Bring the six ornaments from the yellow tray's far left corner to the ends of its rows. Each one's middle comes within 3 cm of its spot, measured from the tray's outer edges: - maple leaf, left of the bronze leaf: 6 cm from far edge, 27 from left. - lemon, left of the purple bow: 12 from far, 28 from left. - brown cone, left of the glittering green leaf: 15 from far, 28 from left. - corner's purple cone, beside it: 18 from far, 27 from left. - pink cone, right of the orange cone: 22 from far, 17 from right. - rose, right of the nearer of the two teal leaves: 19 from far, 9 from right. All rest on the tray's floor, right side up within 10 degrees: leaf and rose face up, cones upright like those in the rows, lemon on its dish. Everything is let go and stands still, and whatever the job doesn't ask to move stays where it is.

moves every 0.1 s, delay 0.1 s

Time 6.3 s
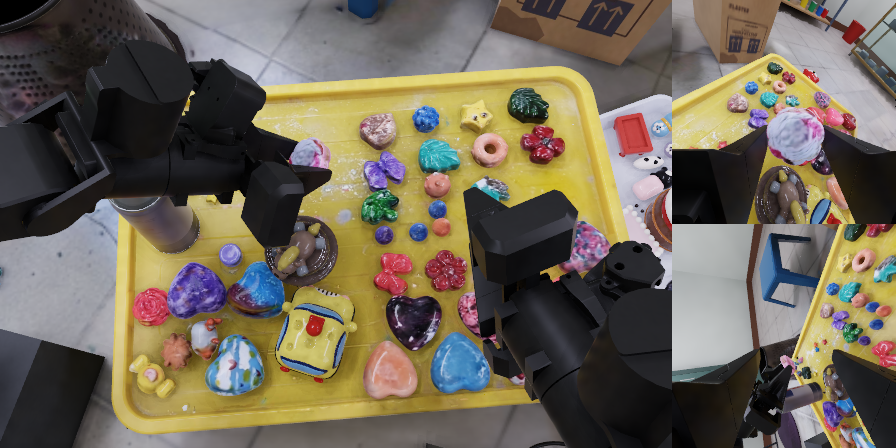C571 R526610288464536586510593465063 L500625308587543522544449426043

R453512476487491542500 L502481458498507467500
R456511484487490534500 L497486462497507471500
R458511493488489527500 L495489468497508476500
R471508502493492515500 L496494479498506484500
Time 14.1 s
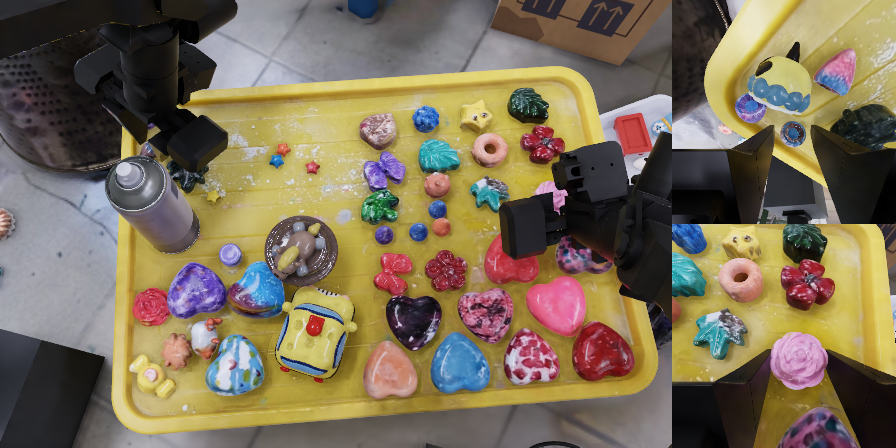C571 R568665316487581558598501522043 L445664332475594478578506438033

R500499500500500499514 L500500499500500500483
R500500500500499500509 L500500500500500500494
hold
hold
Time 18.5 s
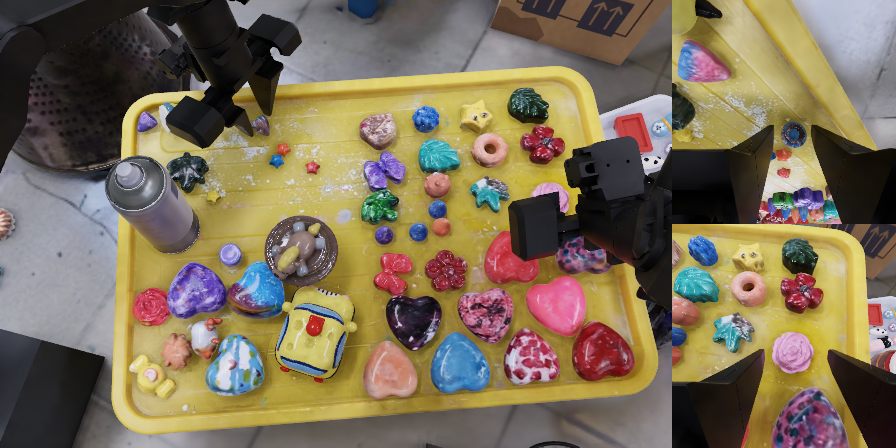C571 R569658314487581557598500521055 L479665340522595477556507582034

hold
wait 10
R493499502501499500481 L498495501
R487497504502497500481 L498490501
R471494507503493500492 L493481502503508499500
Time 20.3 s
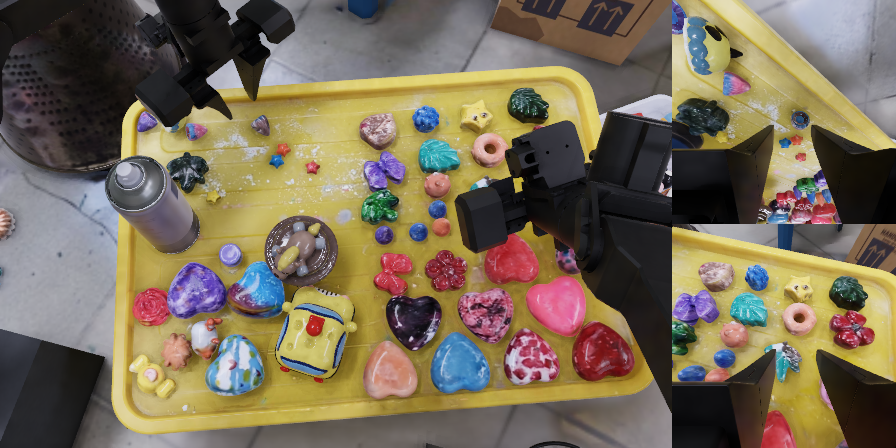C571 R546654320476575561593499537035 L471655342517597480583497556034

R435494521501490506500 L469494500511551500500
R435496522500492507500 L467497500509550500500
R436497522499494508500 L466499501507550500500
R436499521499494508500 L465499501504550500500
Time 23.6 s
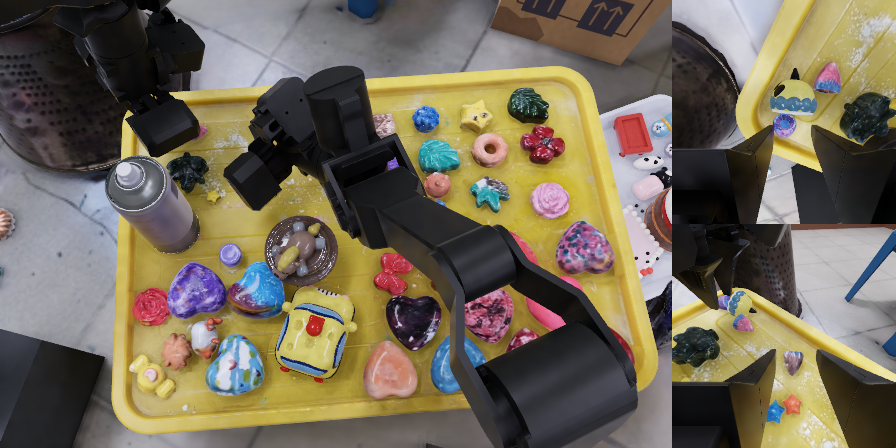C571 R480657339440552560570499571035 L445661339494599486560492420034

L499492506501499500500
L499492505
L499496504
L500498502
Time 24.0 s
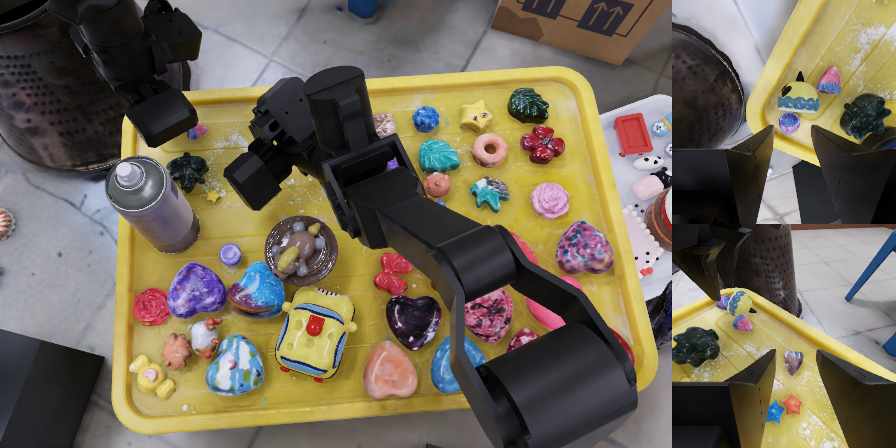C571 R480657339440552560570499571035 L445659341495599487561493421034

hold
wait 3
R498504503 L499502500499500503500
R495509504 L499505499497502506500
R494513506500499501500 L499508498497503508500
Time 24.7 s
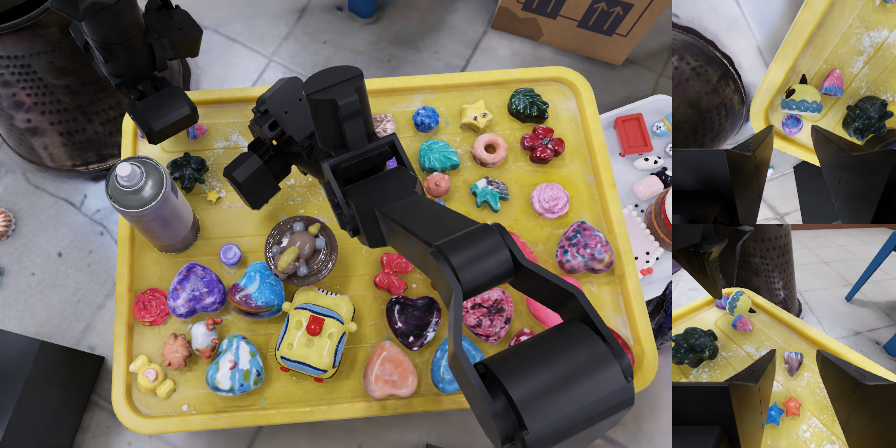C571 R479658340439552560570499571035 L445660341491599486560494420034

R494515506 L499508498497504508500
R495513506 L499509499498502505500
R495509505 L499510499
R497506503 L499508499
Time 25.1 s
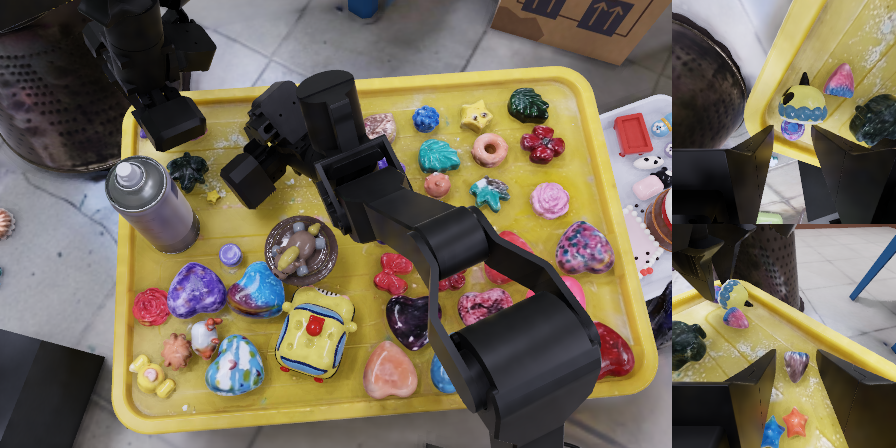C571 R477663342438551560569499572035 L444663340483597483558496419034

R498505502500499500500 L499506499
R499503501 L500503500
hold
R500501500500500500480 L500500500500501501482
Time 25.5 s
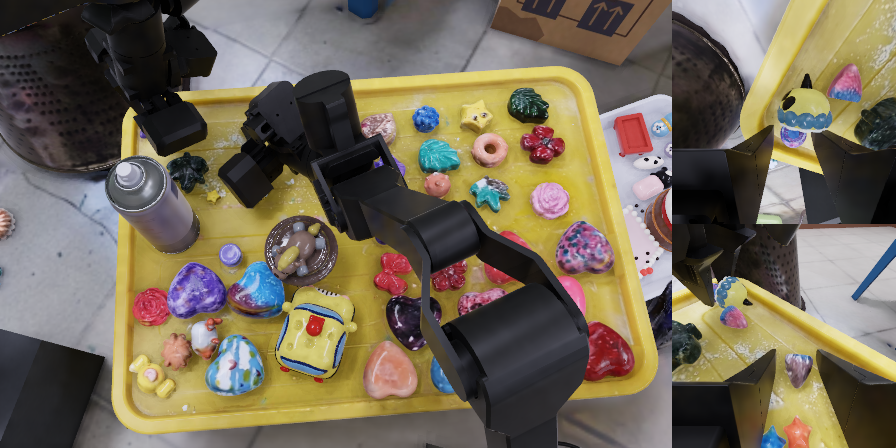C571 R476664343438551559569499573035 L444665340484597483558496419033

R500501500500500500480 L500500500500501501482
R501500500500500500492 L500499500500500500493
hold
hold
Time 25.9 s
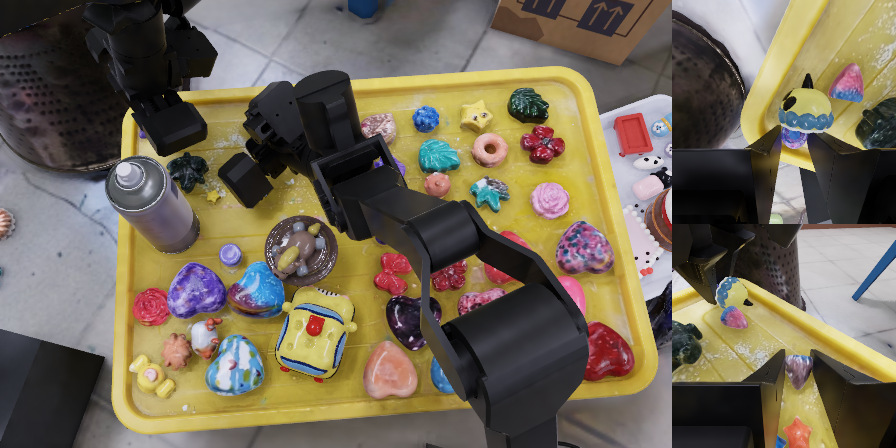C571 R477664343438551559569499573019 L444665340483597483558496418020

hold
R501498498500500500506 L500496500500500500506
R503496497 L500493500
R504489495 L501487501
R507484494500501500500 L501483501
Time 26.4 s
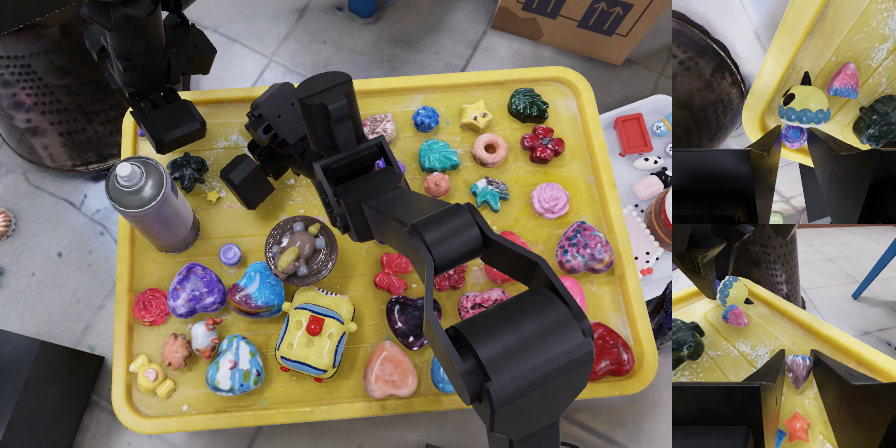C571 R478663342438551559569499573019 L444662340483597483558496418020

R506486494 L501485502
R505491496 L501488502
R502495498 L500494501
R501498499
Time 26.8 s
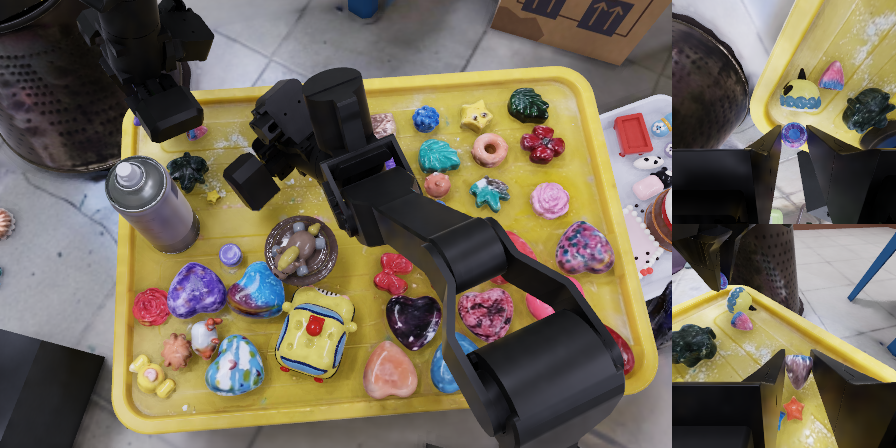C571 R480659340439552560570499572019 L444657341483597483558496418020

hold
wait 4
R501500499495502501500 L500494499
R503500497491504502500 L500486500
R508500493480509503500 L500482501
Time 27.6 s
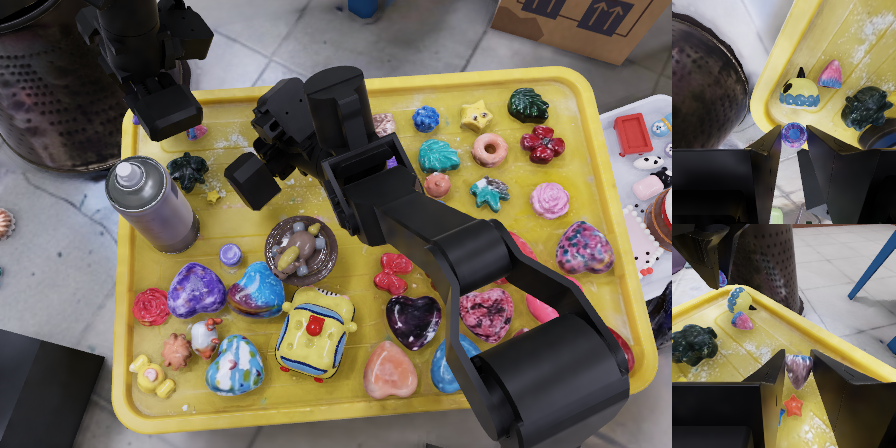C571 R480659339439554558571504570019 L444655341483597483558496418020

R512502489471512504500 L500482500
R518500485462519504500 L500489500
R519501481457523503500 L500496500
R520499480455527502500
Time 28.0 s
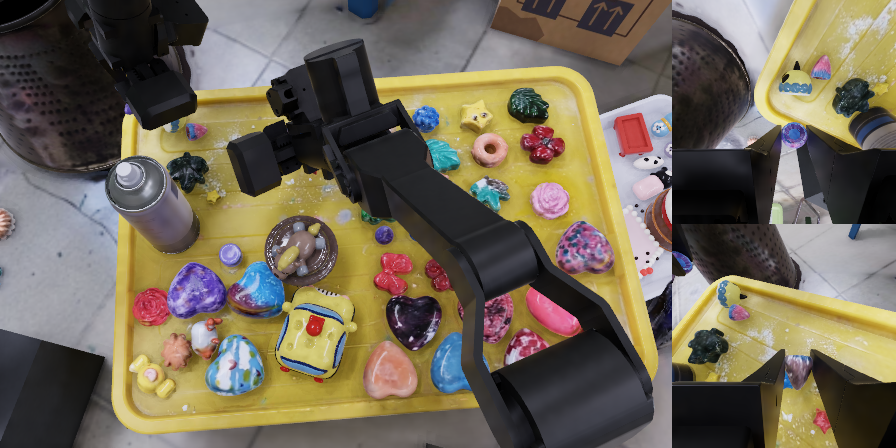C571 R486659333449576540584535540019 L444650341483597483558496418020

R521499480455528500500
R521500479456530498500
R521500479456532496500
R521500480458532493500
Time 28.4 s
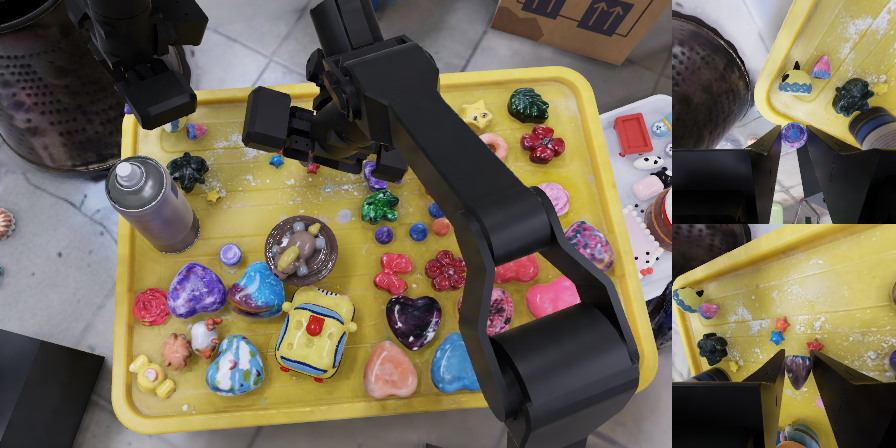C571 R494658325461592507589539478019 L444650341483597483558496418020

R520499480460532491500
R516506484468526491500
R512512487474521492500
R507516493485512495500
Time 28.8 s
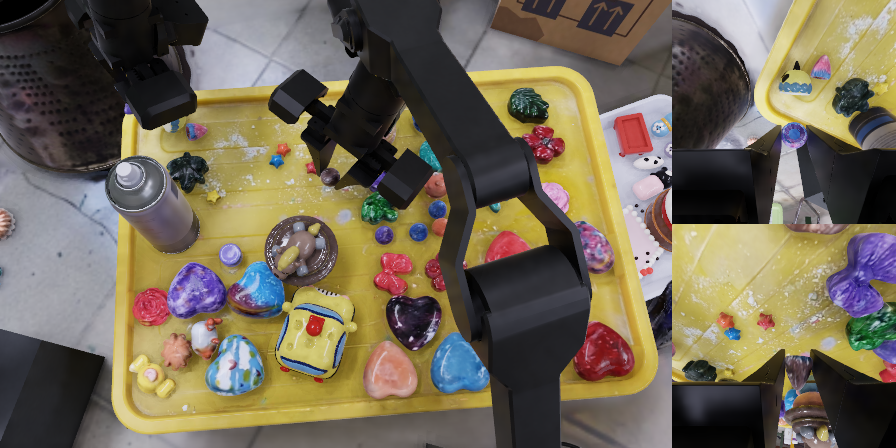C571 R501660318470592476575508435019 L444650341483597483558496418020

R504515496492507497500
R502512499497503499500
R500509499
R500506500
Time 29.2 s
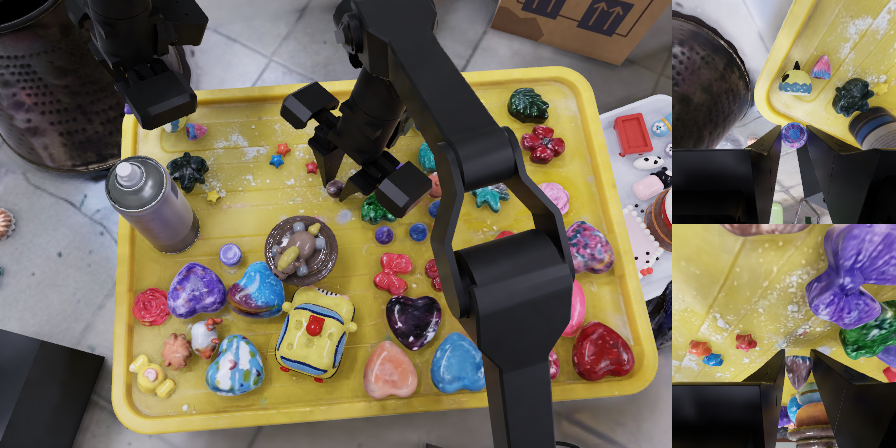C571 R502664317470591472571501430019 L444650341483597483558496418020

R501505500
R501502500
hold
R500501500500500499514
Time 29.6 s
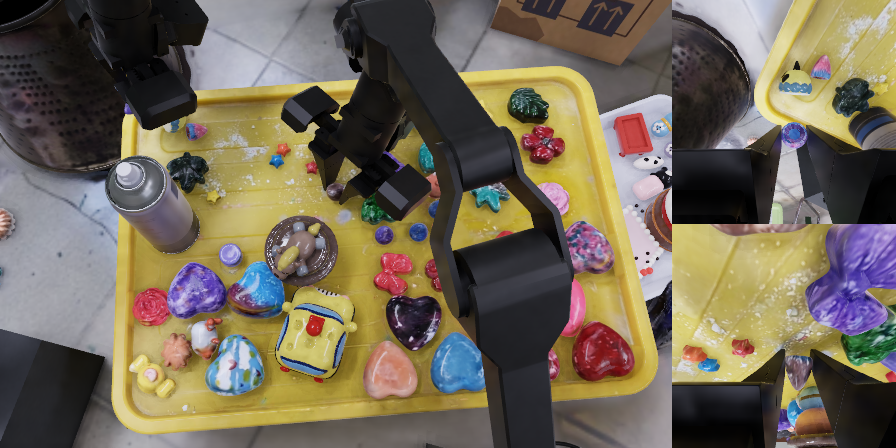C571 R502665317470591472571501430019 L444650341483597483558496418020

R500501499500500499514
R500500500500500500509
hold
hold
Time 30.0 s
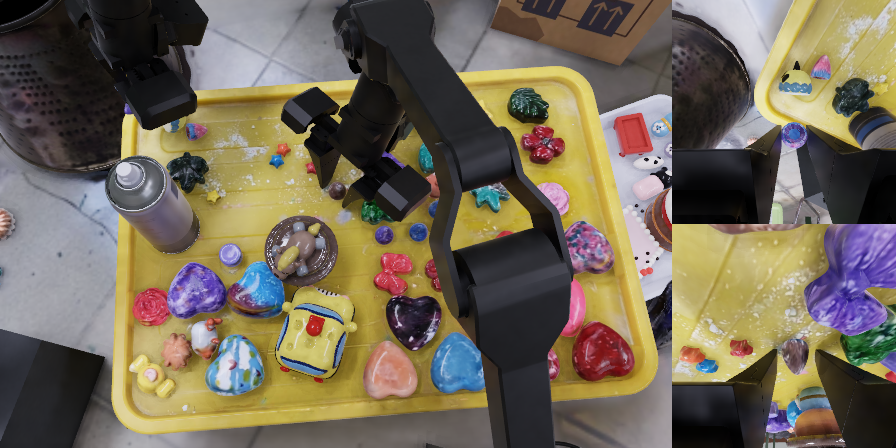C571 R502666317471591472571501430033 L444650341483597483558496418020

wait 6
R501496501
R501492502
R502481502504499501500 L504501500501495500500
R503474503507497502500 L507503500502490500500
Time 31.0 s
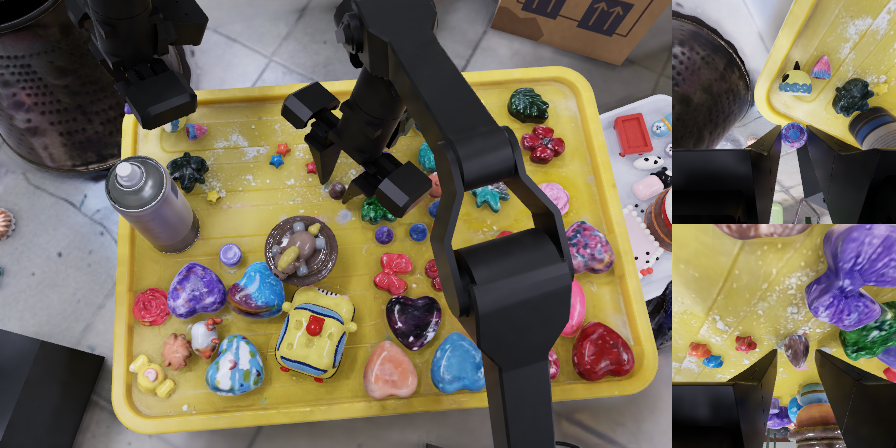C571 R502662318470592473571502430033 L444650341483597483559496419020

R502473503518488505500 L515505501504477499500
R500477501527480506500 L522506501505467498500
R497483500536474506500 L530507500504456497500
R495486499540471506500 L533506500503451497500
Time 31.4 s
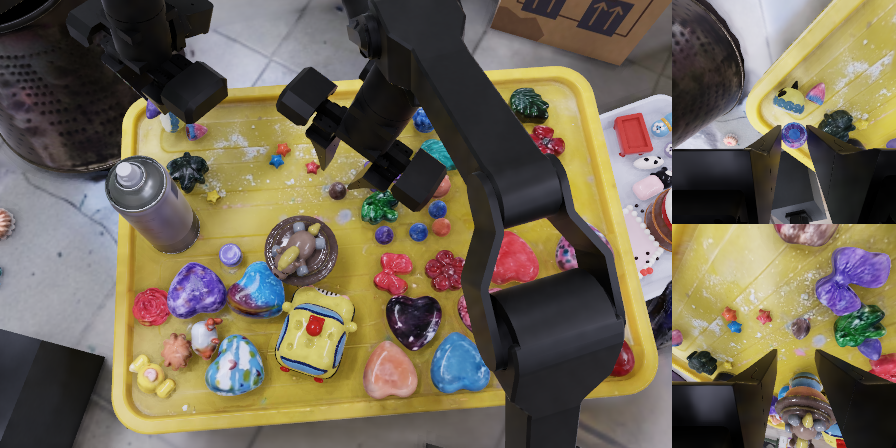C571 R502652318466594497584528454033 L452653341491598484587500451020

R494488498542471503500 L535505501501448497500
R494487498543472501500 L534506501500449497500
R495486498543473498500 L534506501497449497500
R495486498544475496500 L534506501495450497500
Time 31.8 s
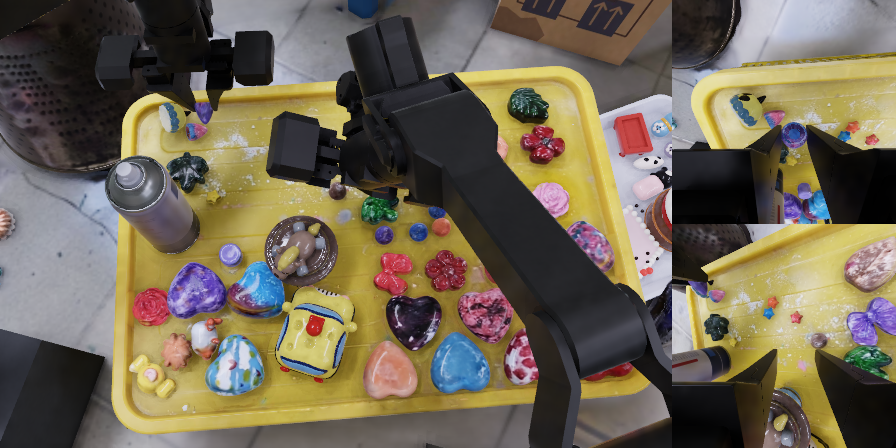C571 R500648318457583535590541513033 L466655341506599484598497520020

R495486497539480495500 L529510501495457497500
R496487497533484495500 L523515501495465497500
R498489499523490496500 L514518500496479498500
R499493499515494497500 L508518500497489500500
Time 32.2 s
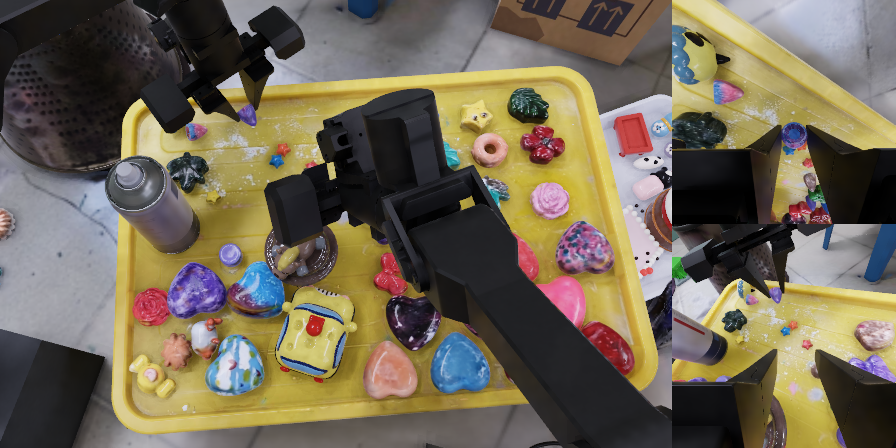C571 R498643317450564558584520550033 L476661340517597483575498566020

R500497500506498499500 L503515500499496500500
L501511500
L500507500
L500504500
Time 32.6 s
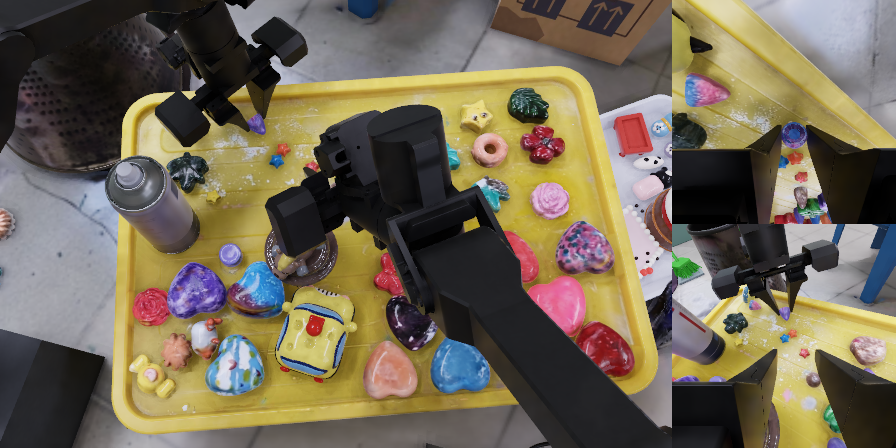C571 R498642317450561561584517552033 L477665341518597484573498568020

L500503500
hold
L500500500500500500515
L500500499500500500515
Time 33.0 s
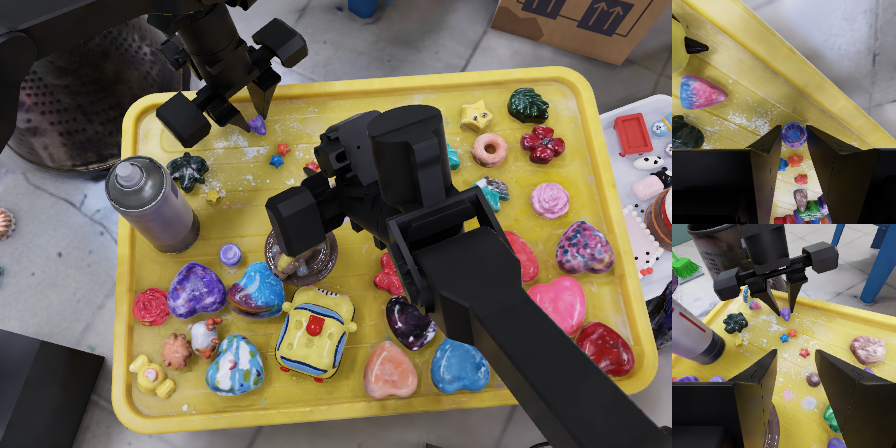C571 R498642317450561561584517552033 L477666341518597484573498568025

L499500499499500500509
hold
hold
hold
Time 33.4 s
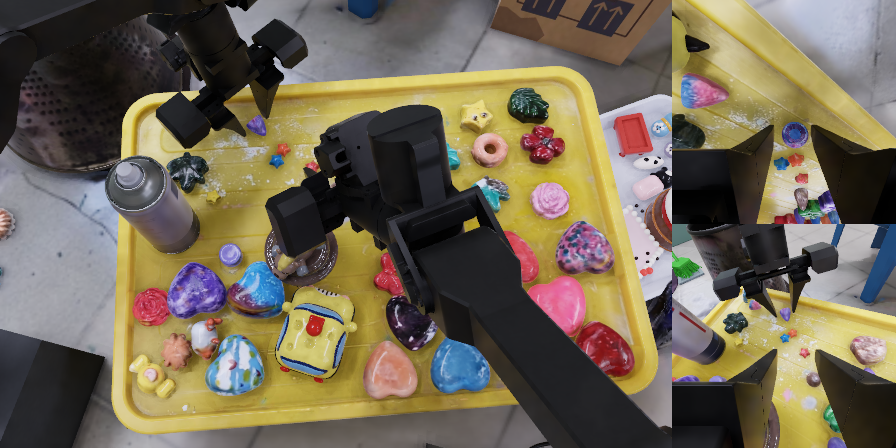C571 R498642317450562561584517552033 L477666340518597483573499568033

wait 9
L500496500501499501500
L499492501
L494482503500492502500
L490475503499486504500
R496501504501498499500 L481477506499470508500
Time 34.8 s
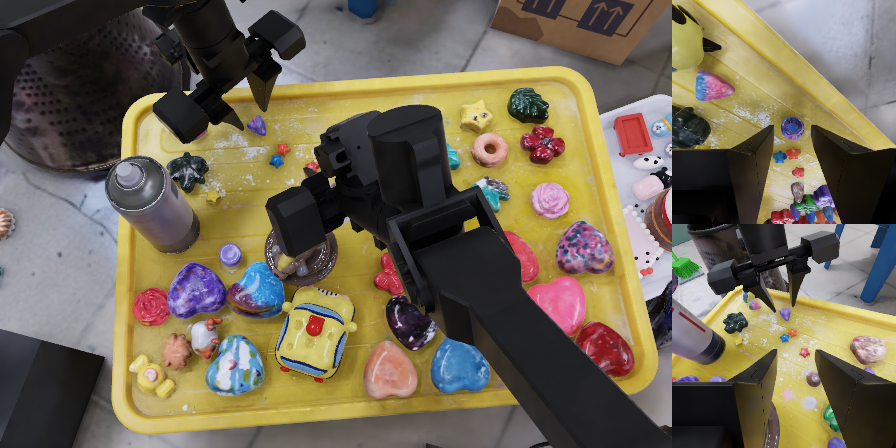C571 R498642317450562561584517552033 L475659341517597485566500575033

R494503508501497499500 L475481506499458511500
R484504519503494499500 L470487506500450513511
R478508527504492498500 L468491504501449513511
R471514536508490498500 L465491502505449512505
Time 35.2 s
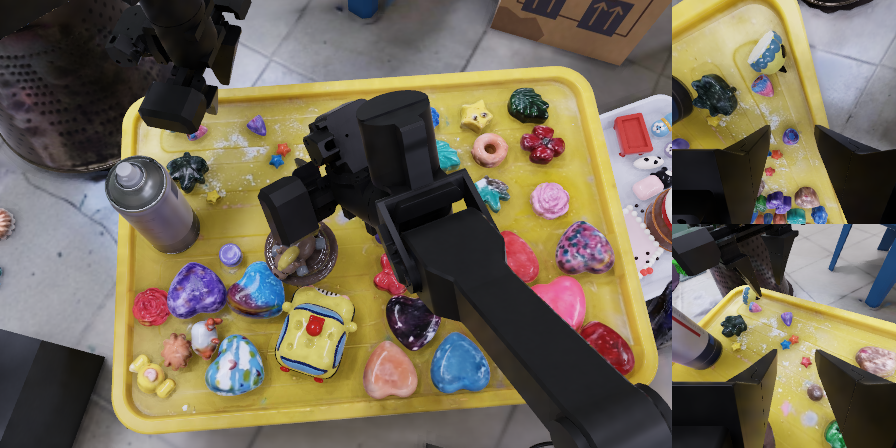C571 R493645324447561559580514558033 L465653344507600493508507599046

R467519540512490500500 L463490500507450512500
R469523534513490500500 L467491500508457510500
R474523526512491499500 L472493499507463508500
R483518515507494498500 L481495499505475505500
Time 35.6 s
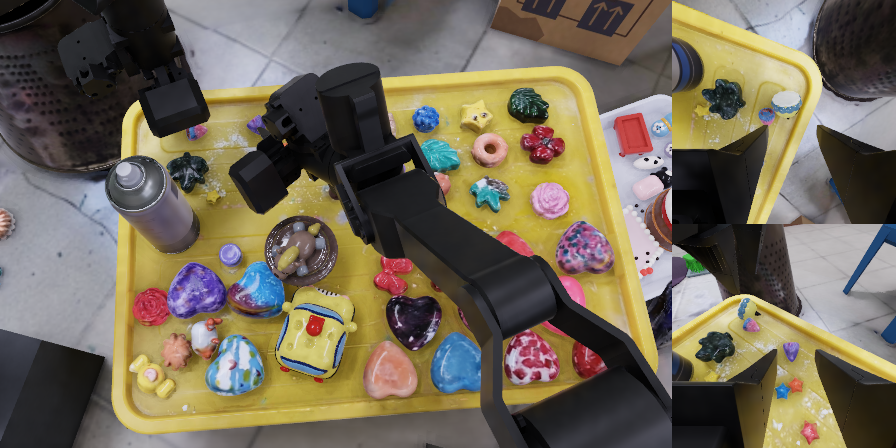C571 R481654337439552559571503570033 L452649344492600503450494586044

R490512509503497499500 L489496499504485503500
R496505504 L495498499502493501500
R499501502 L498500499
R500499501
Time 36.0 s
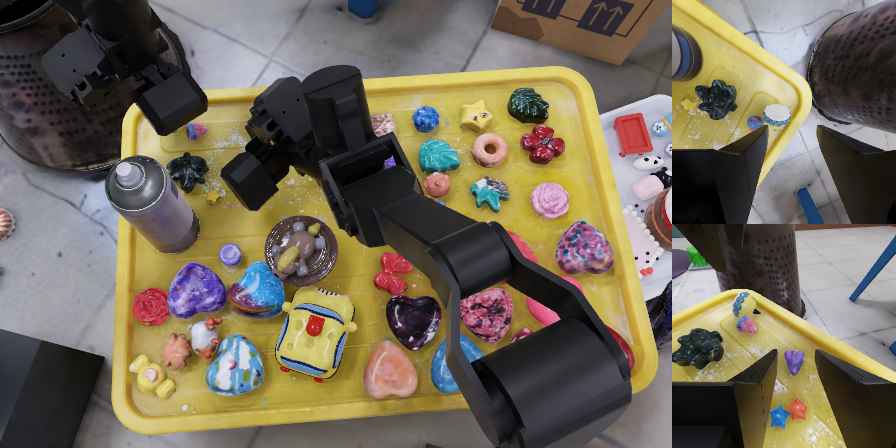C571 R479657339438551559569500572033 L449648344489599505438489578044

hold
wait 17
R498504502
R496509503499500501500
R494512505499500502500
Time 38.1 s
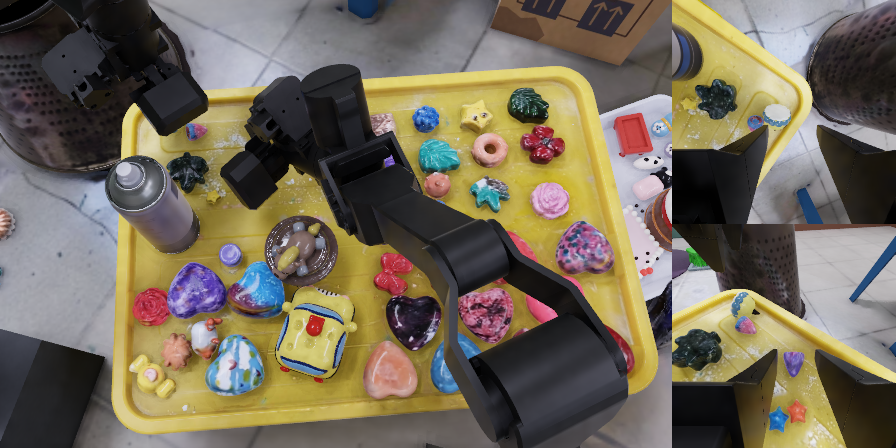C571 R478659340438551559569501572033 L449648343489599505438489578044

R494513506
R495511505
R495508504
R497505504500499501500
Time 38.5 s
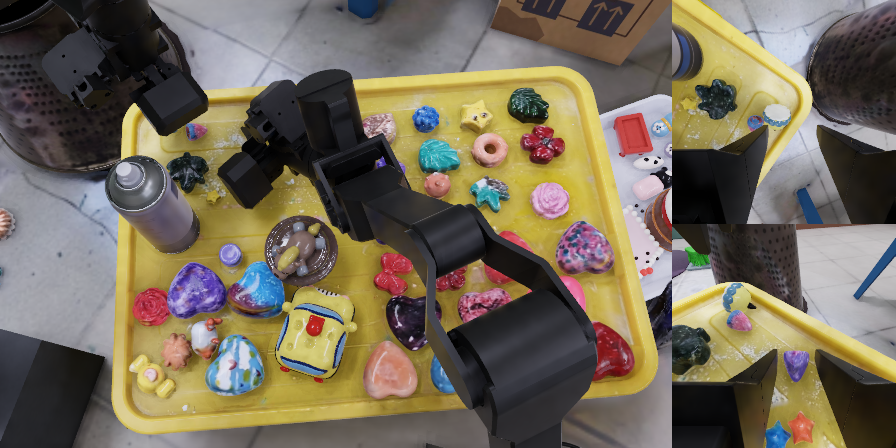C571 R476663342437551558569502573033 L449648343489599505438489578044

R498504503
R499502501
hold
R500500500500500500482
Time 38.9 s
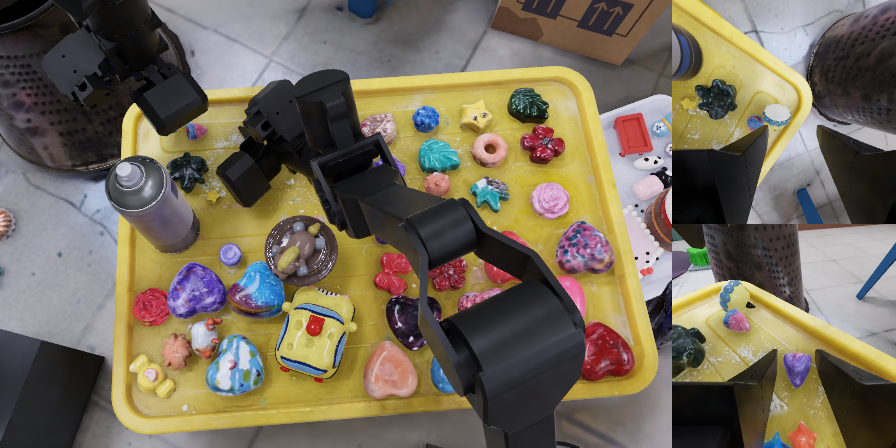C571 R475664343436550558568503573033 L449648343489599505438489578044

R501500500500500500482
R500500500500500500494
hold
hold
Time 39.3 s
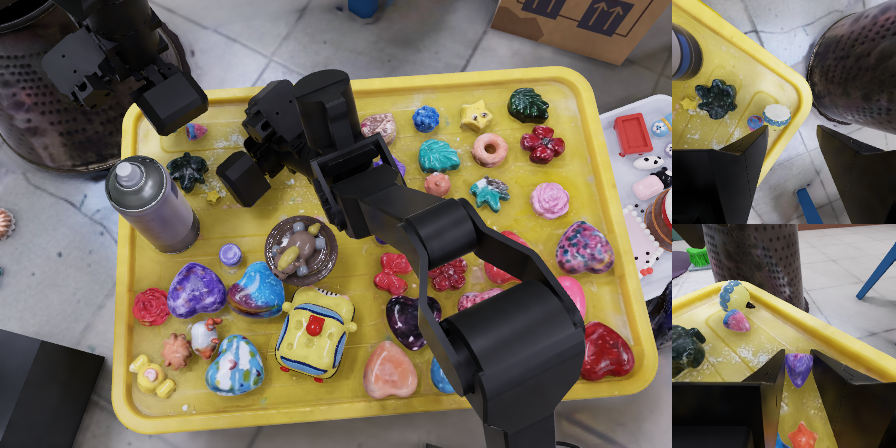C571 R475664343436550558568503573019 L449648343489599505438489578044

hold
R502497499500500500506
R503494498
R506489495500501500500
R508484494
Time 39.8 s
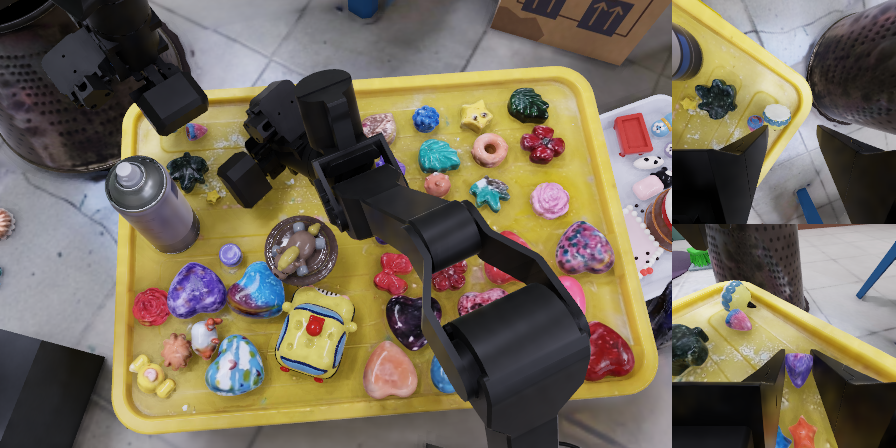C571 R476663341436550558568503573019 L449648343489599505438489578044

R506486494
R504490496
R502494498
R500497499
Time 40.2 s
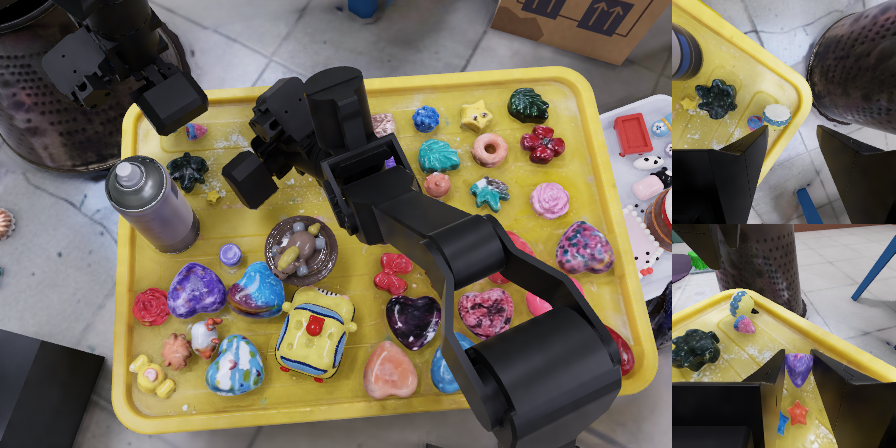C571 R478659340436550558569503572019 L449648343489599505438489578044

hold
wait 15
R502499498495503501500 L501504499499501502509
R504498495490504501500 L503509498498503504509
R510493489479510504500 L505515496497504506500
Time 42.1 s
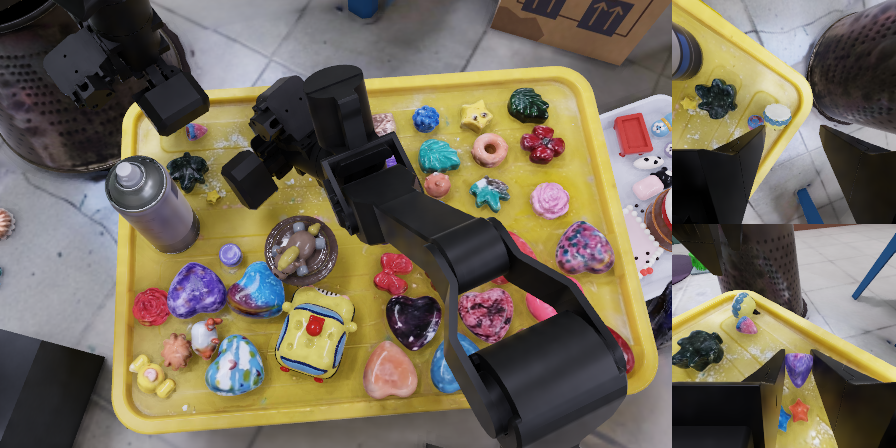C571 R479658339438553557571508570019 L450650343487599505439488579054

R514490483470514505500 L505517496497504507500
R520490478461521507500 L504520496498504506500
R523492473456525506500 L502523497500503504500
R527497472454530505500 L500519498
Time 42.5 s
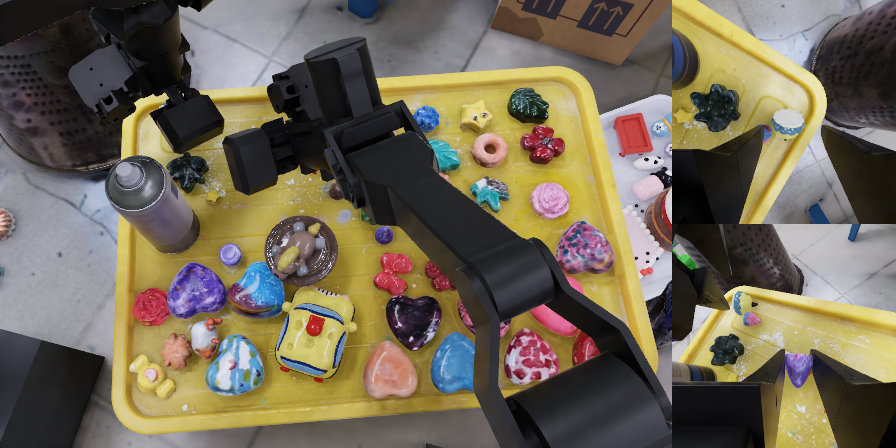C571 R486654330446574541584541536019 L451657341480598503445486582052

R529502472455533504500 L499516500
R529509472456536501500 L498510501
R528512472457536499500 L498508501
R524512472458536496500 L499506501
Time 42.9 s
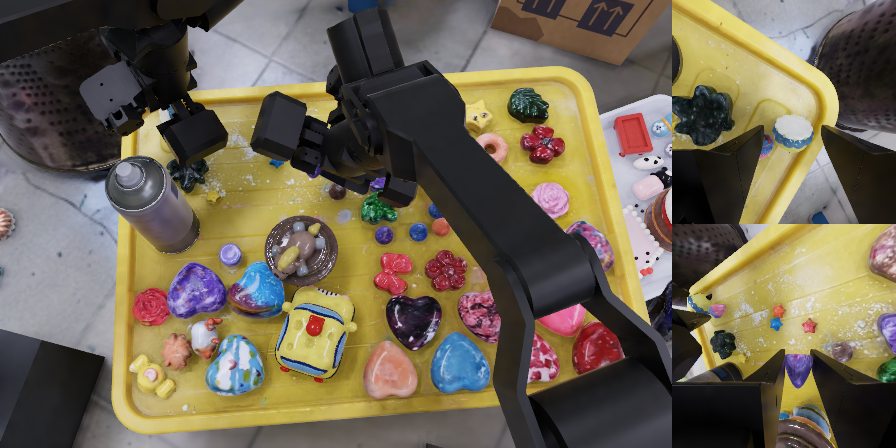C571 R497655319459590514583543465019 L451662341479598503445486582052

R519509472459536494500 L499504500
R513511476467530493500 L499502499
R510515480473524494500
R505517488484514496500 L500501500500500501478
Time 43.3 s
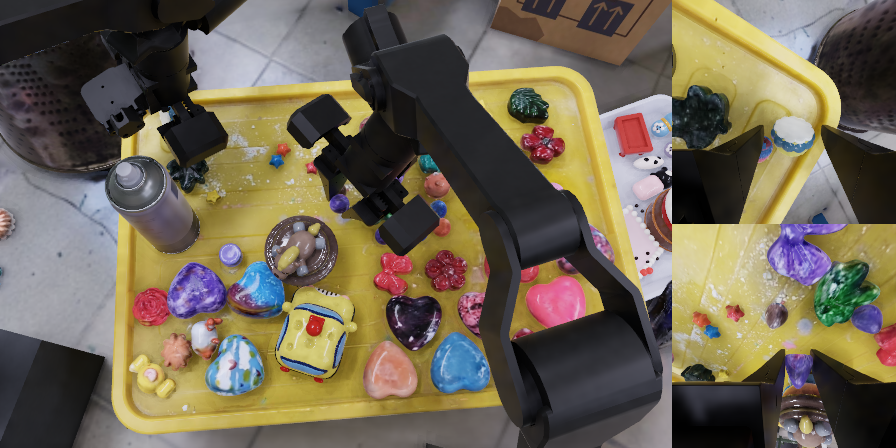C571 R503660309468594486560509421019 L451663341479598503445486582052

R503516494491508497500 L500501500500500501478
R501513498497503499500 L500500500500500500490
R500509499 L500500500500500500494
R500506500 L500501500500500500494
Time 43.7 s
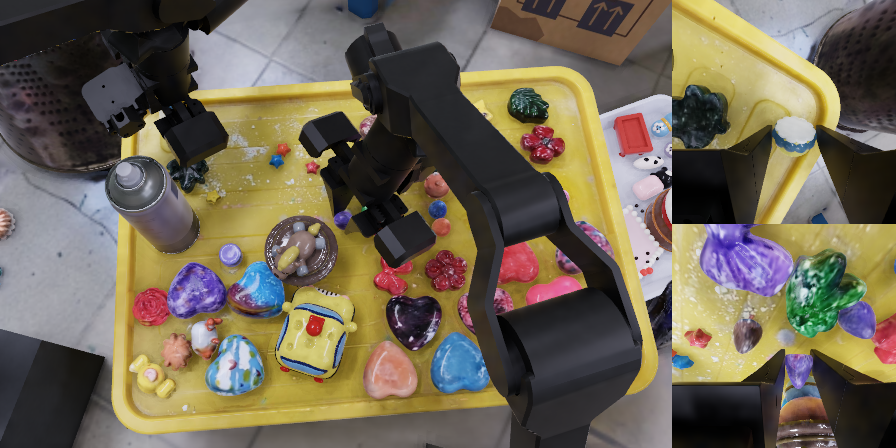C571 R504665308469593481555502416019 L451663342479598504445485582036

R501504500 L500501499500500500494
R501503499 L500497499500500501504
L501494499
R500501500499500500514 L502487500
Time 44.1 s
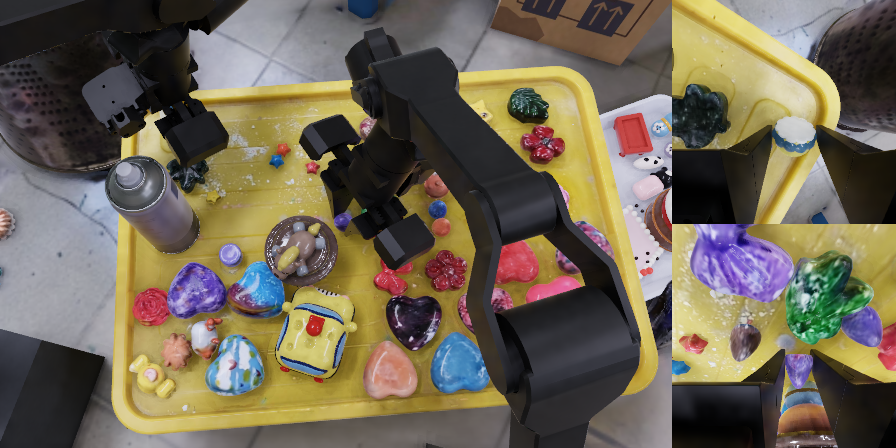C571 R504666308469593481555501416019 L451662341478598504445485582036

R500500500499500500514 L502482499
R500500500499500500509 L502483500500501499500
L501488500
L501494500
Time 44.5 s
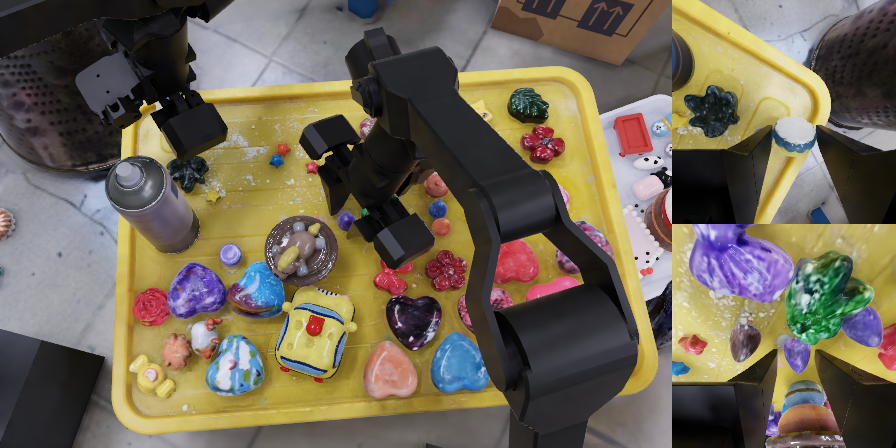C571 R504666308468593480555501416032 L451657341478598503446485583036

L500497501
L500499501
hold
hold
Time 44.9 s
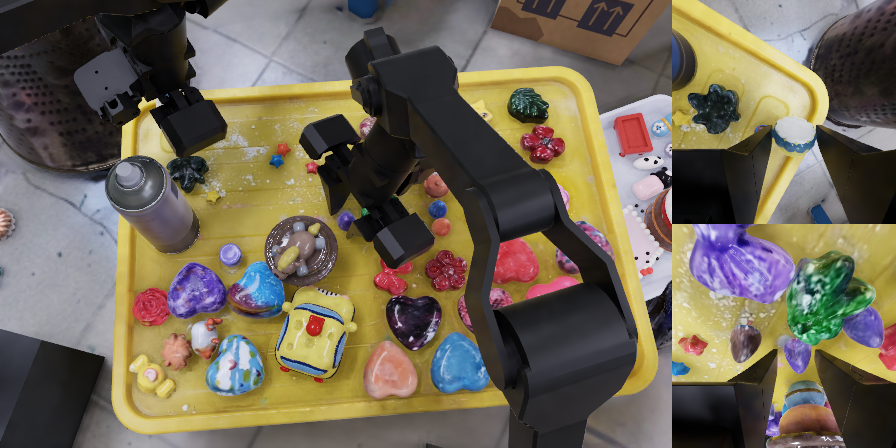C571 R504666308468593480555501416032 L452656341479598503446485583036

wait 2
R501496501
R501492500501500500500
R503481503505498501500
R504472504507495502500
R501472506518485504500 L504500502500505500500
